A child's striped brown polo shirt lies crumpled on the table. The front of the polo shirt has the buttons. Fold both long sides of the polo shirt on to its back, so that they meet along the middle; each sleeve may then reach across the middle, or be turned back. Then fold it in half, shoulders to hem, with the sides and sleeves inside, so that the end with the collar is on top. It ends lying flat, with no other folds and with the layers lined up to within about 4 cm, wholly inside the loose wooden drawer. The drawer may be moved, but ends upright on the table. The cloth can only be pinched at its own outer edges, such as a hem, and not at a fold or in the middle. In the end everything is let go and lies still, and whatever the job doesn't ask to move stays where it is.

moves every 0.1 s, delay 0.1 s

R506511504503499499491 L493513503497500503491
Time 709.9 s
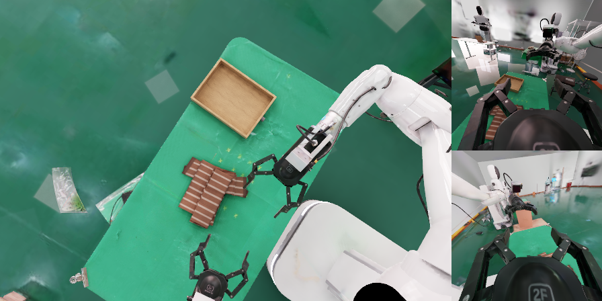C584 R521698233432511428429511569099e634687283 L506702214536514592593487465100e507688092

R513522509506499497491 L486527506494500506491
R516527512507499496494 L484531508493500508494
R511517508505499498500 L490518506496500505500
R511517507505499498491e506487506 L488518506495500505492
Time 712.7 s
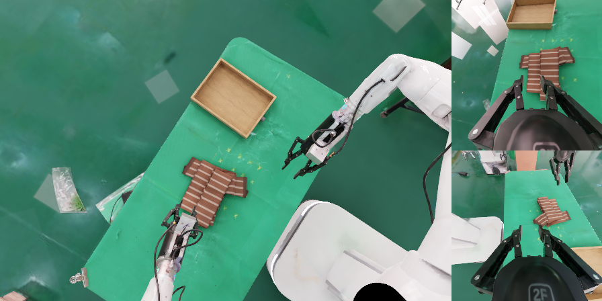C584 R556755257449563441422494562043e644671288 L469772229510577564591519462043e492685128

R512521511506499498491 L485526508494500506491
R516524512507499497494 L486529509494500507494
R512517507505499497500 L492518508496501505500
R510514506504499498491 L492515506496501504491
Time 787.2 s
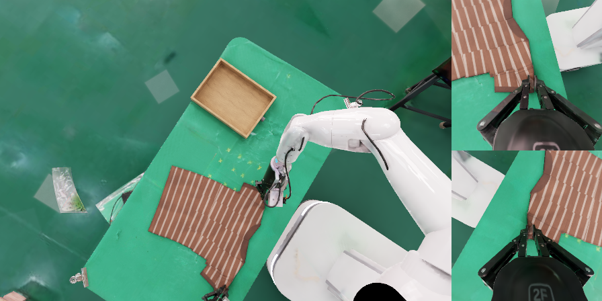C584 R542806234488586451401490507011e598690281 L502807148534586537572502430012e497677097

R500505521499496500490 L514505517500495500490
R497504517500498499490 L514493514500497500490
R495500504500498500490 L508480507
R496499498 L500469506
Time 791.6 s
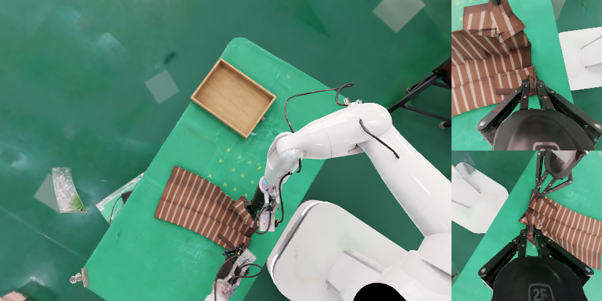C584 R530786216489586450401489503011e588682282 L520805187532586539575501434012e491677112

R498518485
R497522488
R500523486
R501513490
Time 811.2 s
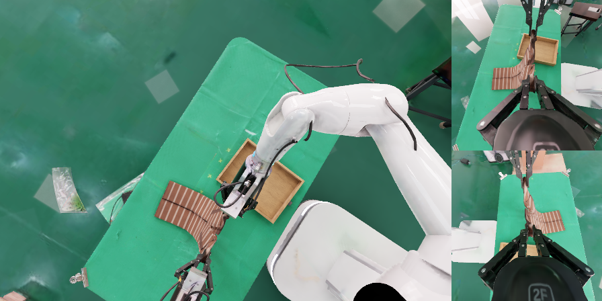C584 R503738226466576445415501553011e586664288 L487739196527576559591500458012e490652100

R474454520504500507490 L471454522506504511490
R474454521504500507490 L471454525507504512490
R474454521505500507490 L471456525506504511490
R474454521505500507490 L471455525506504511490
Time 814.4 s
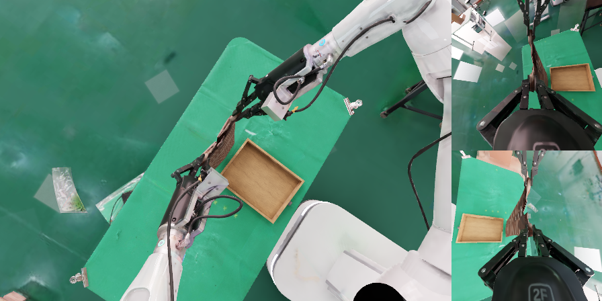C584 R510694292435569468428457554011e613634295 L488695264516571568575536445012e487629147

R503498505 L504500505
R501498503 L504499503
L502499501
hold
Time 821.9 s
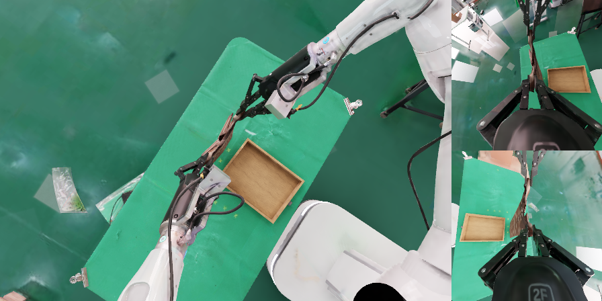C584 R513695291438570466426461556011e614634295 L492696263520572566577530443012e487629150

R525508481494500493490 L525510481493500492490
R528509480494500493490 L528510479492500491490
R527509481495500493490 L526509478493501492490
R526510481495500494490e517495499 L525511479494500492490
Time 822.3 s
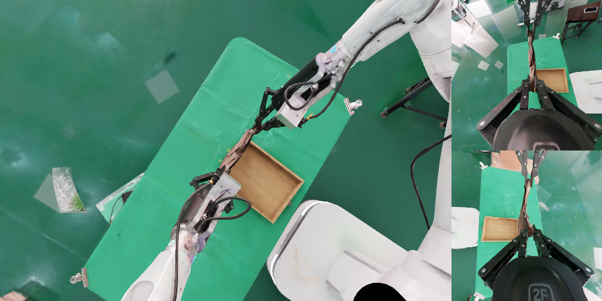C584 R524699283446574460423474558011e617634295 L503699255530576558580514441012e487629150

R527512480495500494490e519496498 L527514478494500492490
R526510483495501494490 L524514478494501493490
R524513483495501494490 L524516479495501494490
R525518482495500493490 L525520480495500494490
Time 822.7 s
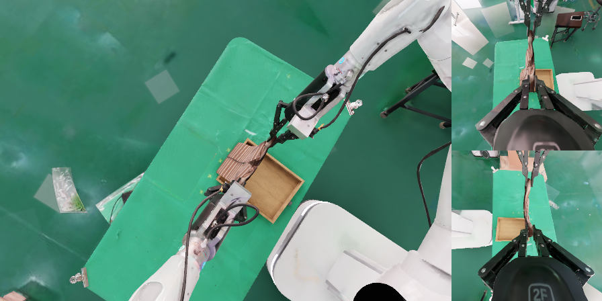C584 R534703275452575455421486560011e622633295 L513704247538576552580501440012e486632147

R525520482495500493490 L523521481495500495490
R524522482494500493490 L521521482495500495490
R524523483494501493490e510502499 L521523482496500494490
R523524483495501493490e510501499 L521524482496500494490
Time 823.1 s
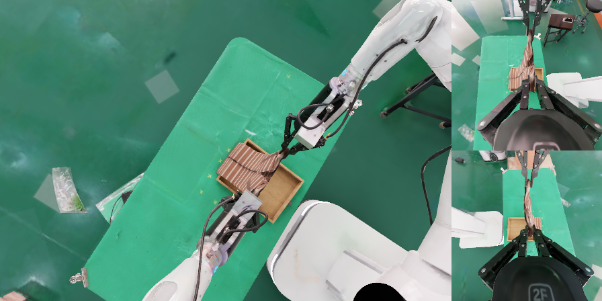C584 R544712268460576449420498560011e626636295 L523712240544576547580491440012e485636144

R521522484495500495490 L521525482495500494490
R521524484495500495490 L521526483495500493490
R523526484495501494490 L521526483494500493490
R522525483495501494490 L522526482494500493490
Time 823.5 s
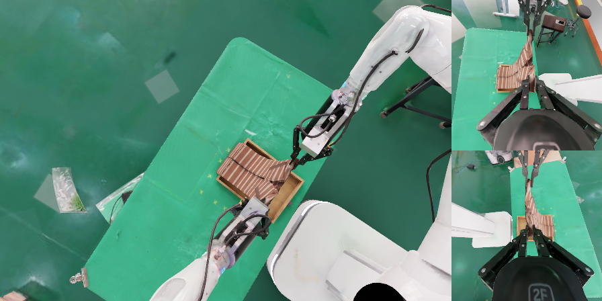C584 R553721261466576444420508560011e629638295 L531722233551575542578480441012e483642141

R522526483495501494490 L523526483494500493490
R523526483496500494490 L521526482494500493490
R523525483496500494490e504504500 L521525482495500493490
R522525484495500494490e503504500 L522526483495500493490
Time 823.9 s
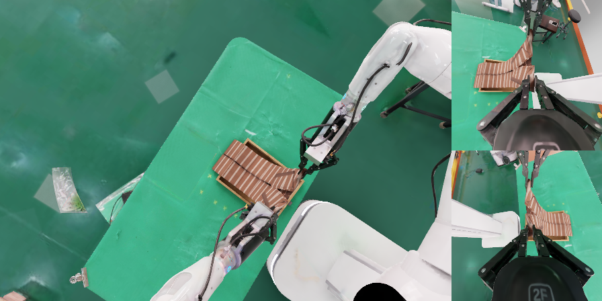C584 R561731254472575440421518559011e632642295 L540732227558573537576468443012e483650141

R520523485496501495490 L521524484495500493490
R513515490497501496490 L514516489496500496490
R512512492498500497490 L510512491497500497490
R510512492498500497490 L510512492498500497490
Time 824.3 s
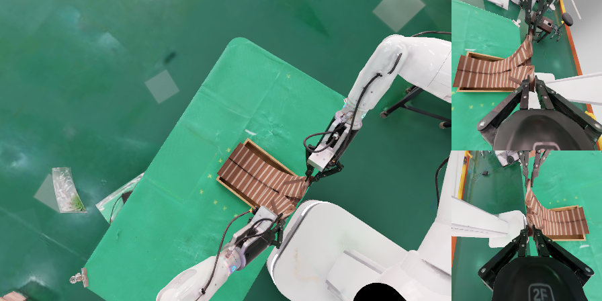C584 R568739250477574436423526558011e632643295 L547740222563570533573459446012e483656140

R511512491498500497490 L511513491497500497490
R509510493498500498490 L509510493498500497490
R508508494 L507508494498501498490e502512501
R506507495498501498490 L506507495498501498490
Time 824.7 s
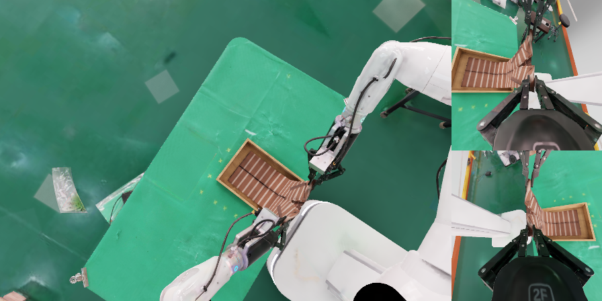C584 R571743247479573435424529557011e632645295 L550744219566569531572455447012e484660140

R506506496 L506506495
R505506496 L506506495499500498490
R505506496499500499490e497498500 L505506496
R506505496e496497501 L504506496499500499490
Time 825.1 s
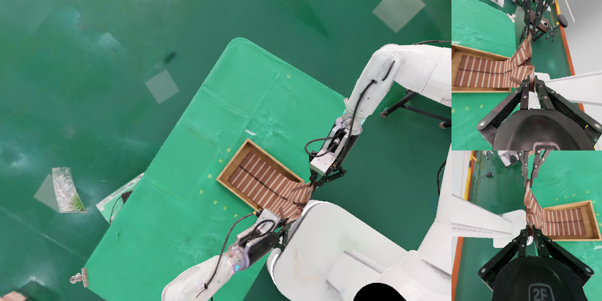C584 R574745245480572434424532557011e632646295 L552746217568568530571452448012e484663140

R501502499 L503504497
L501502498
hold
hold
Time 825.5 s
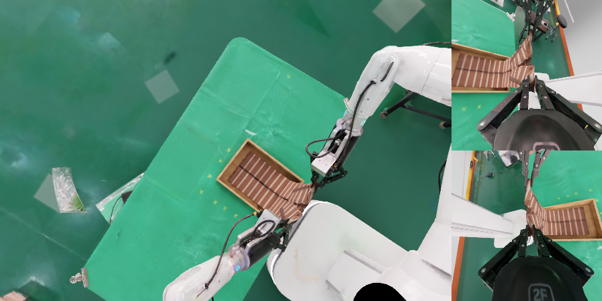C584 R574746245480572433425532557011e632645295 L553747217568567529570452448012e484664140

hold
R489507507502500502490 L490508507502501503490
R478514514505500505490 L479514516504500506490
R472517518506500507490 L475517519505500507490
R483511511503500504490 L484510513504500504490
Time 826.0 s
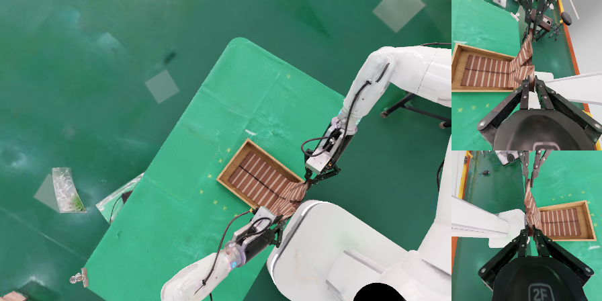C584 R568750249477574437423526558011e630646295 L547751221564570532573458446012e485665141

R485513510503501504490 L486512512503500504490
R480519513505500506490 L481518516505500506490
R476523516505500507490 L477522519506500507490
R486514509503501504490 L487513511503500504490
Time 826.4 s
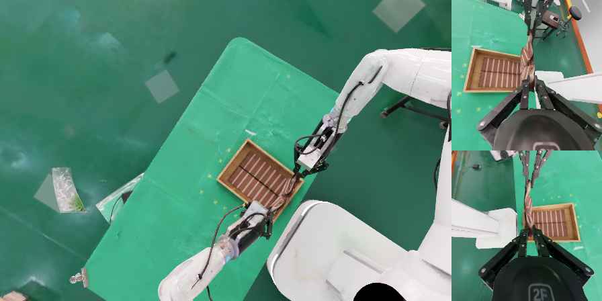C584 R560756254470575441421515559011e628648296 L539757227559572536575467443012e485667143

R489517508503501503490 L490515510503499504490
R485524511504500505490 L487523514504500506490
R482530514505501506490 L483529515505500507490
R490519506502501503490 L491518509503500504490
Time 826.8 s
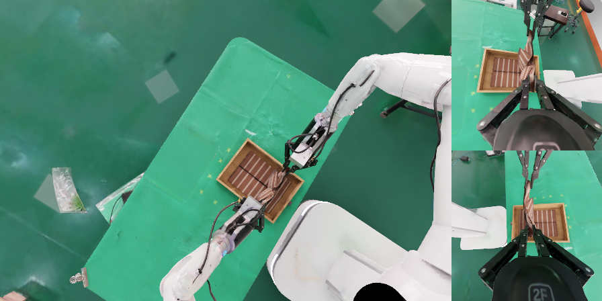C584 R553764259464576446420505560011e625652296 L533765232553575540578477442012e486670144

R490519507502501502490 L491518509503500504490
R484524510503500504490 L486523514505500506490
R482530512504500505490 L484529516505499507490
R490520506502500503490 L491518509503499504490
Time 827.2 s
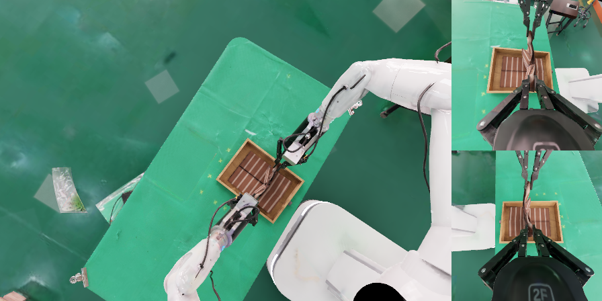C584 R547773263460576449420498560011e622658295 L528774236547576545579487441012e488675145

R490519506501501502490 L491517510504500504490
R485521509502501503490 L486520513505500506490
R486522508502500503490 L487521512505500506490
R489517505502500502490 L491515510504500505490
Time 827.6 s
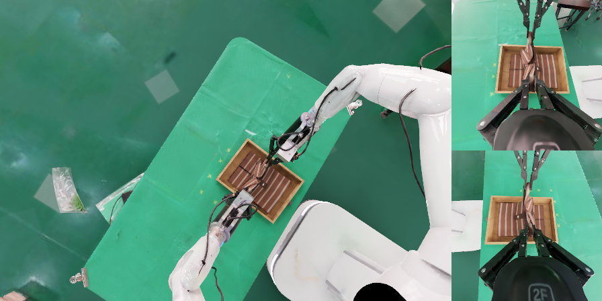C584 R542781267456576452421491560011e618665294 L522782241540577550580497440012e490680145

R491512504502500502490 L492511509503499504490
R491508505502500503490e500512497 L492508508503500503490
R492506506502501503490e501511497 L493506506502500503490
R496506504 L494504506502500502490
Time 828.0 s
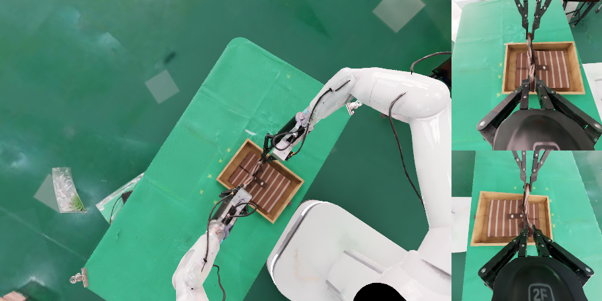C584 R537785269452576455421486560011e616670293 L518786244536577553580504440012e491683145

R497505504501500501490 L496503506e504507500
R495504503501500502490 L496503505501500501490
R495504503 L498504504502500502490
R495505504501501501490 L497504504502500502490
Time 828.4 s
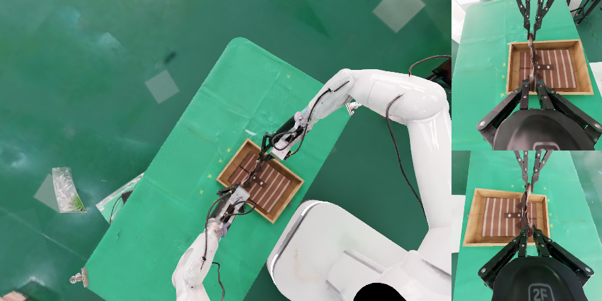C584 R535787271451575456421483559011e615672293 L516788246534576555580508440012e493685146

R496503501 L496503502
L497501501
hold
L502499501
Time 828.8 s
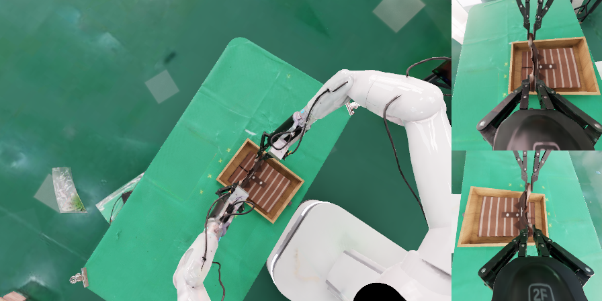C584 R534788272450575457422482560011e615673292 L515789247533576556580510440012e493686145

L502499501
hold
hold
hold
R500500500500500501519 L500500500500500500519
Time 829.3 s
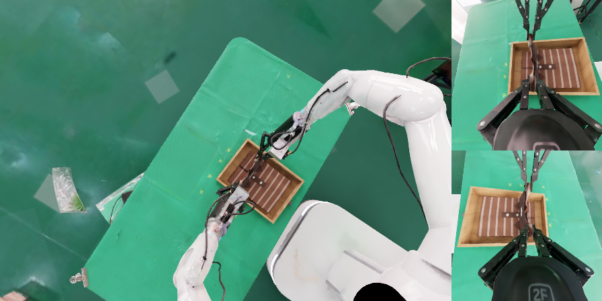C584 R534788272450575457422482560011e615673292 L515789247533576556580510440012e493686145

R500500500500500501519 L500500500500500501519
R501500501500500500516 L500500500500500501516
R501500502500500500505 L498500499
L497501499
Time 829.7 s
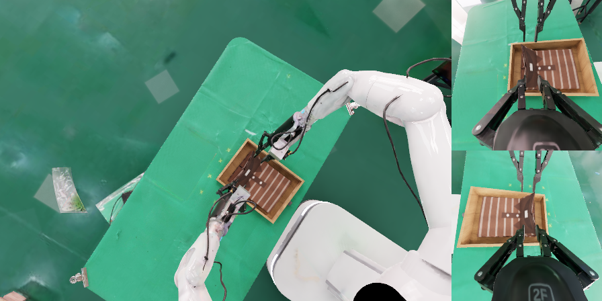C584 R534788272449575457422482560028e615673292 L516788247533576556580510440029e493686145

hold
hold
R497490512501500500500 L487490499
R495479526502500500500 L473480498
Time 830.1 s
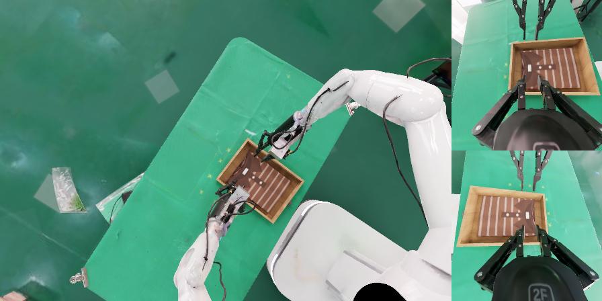C584 R534787273450575457422482560029e615673292 L515788247533576556579510440029e492685145

R502472535504501501500 L467471490498499501505
R512471533504500501500 L471470480497499502505
R523471536505501500507 L472470471497500503506
R525470537506502500507 L470471467497499503500
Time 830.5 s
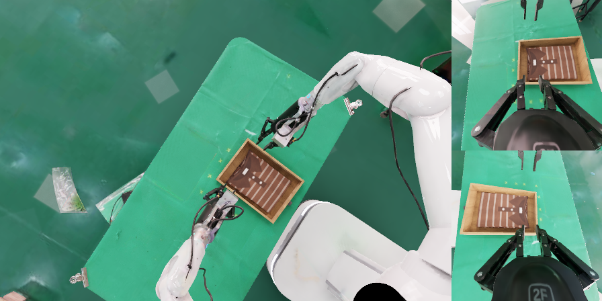C584 R536777284449576460422478559030e617666294 L504777242531578554580509440034e488677142

R527469536506502501508 L471470466497499503505
R527469537506501501505 L471470466497500503500
R517482522503501500500 L482482480
R505494509 L493493494
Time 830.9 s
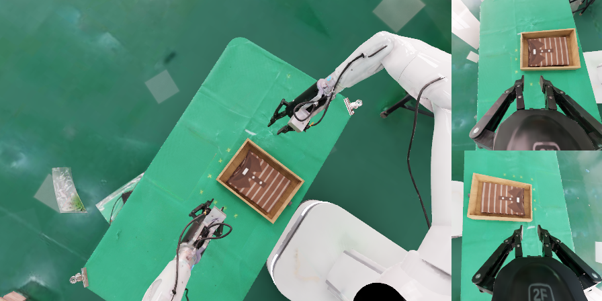C584 R546766297448578467423473558038e625658295 L493766229528581551579510440039e485667134

hold
hold
hold
hold
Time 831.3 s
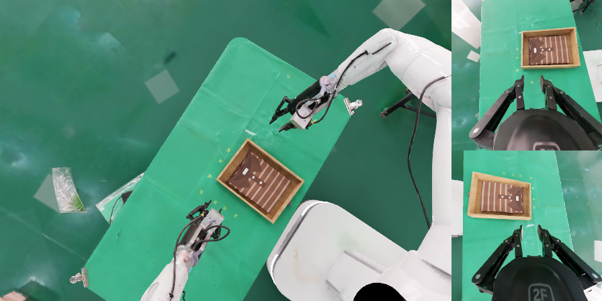C584 R546765298448579467423473558038e626657295 L493766228528582551580510440039e484666133

hold
hold
hold
hold
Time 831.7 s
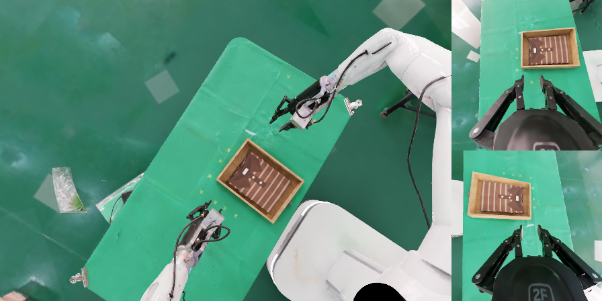C584 R546765298448579467423473558038e626657295 L493766228528582551579510440039e484666133

hold
hold
hold
hold
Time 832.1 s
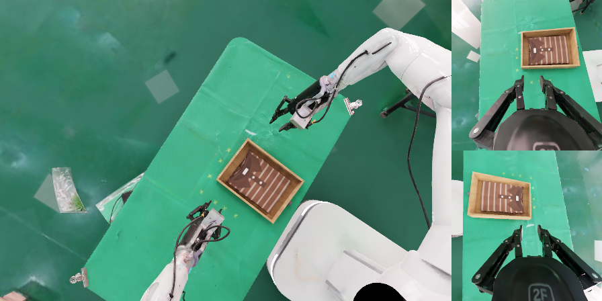C584 R546765299448579467423473558038e626657295 L493766228528582551579510440039e484666133

hold
hold
hold
hold
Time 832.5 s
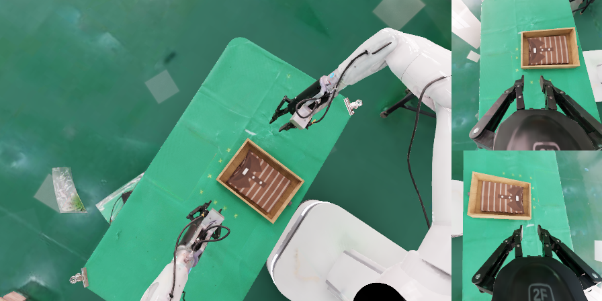C584 R546765299448579467423473558038e626657295 L493766228528582551579510440039e484666133

done
